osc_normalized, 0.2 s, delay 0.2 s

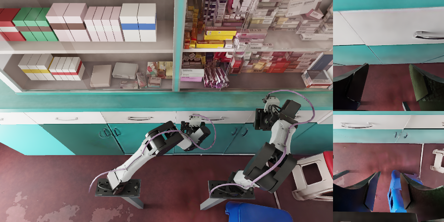R 292 -425 331, 63 2 -78, 2 -100 -1, 47. L 368 -105 128, 89 -1 -45, -2 -100 -1, 85. Camera -165 26 1185, 53 2 -85, 2 -100 -1

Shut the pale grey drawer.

done
